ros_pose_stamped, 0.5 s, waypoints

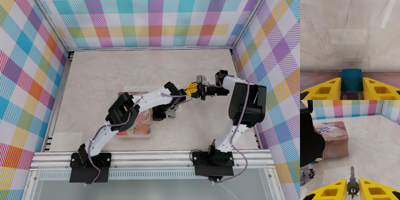R 331 -198 136, 15 96 -23, 99 -15 1, 13. L 229 -19 36, -2 34 -94, -100 -4 1, 24. Camera -121 -3 913, 45 1 -89, -1 -100 -1
right_pose: {position: {x: 0.3311, y: -0.1976, z: 0.1358}, orientation: {x: -0.592, y: -0.513, z: -0.476, w: 0.400}}
right_gripper: {position: 0.0131}
left_pose: {position: {x: 0.2289, y: -0.0187, z: 0.0357}, orientation: {x: -0.708, y: 0.684, z: 0.131, w: 0.117}}
left_gripper: {position: 0.0240}

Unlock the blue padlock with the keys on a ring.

right_pose: {position: {x: 0.3311, y: -0.1976, z: 0.1358}, orientation: {x: -0.593, y: -0.515, z: -0.473, w: 0.400}}
right_gripper: {position: 0.0000}
left_pose: {position: {x: 0.2260, y: -0.0002, z: 0.0309}, orientation: {x: -0.694, y: 0.681, z: 0.167, w: 0.164}}
left_gripper: {position: 0.0000}
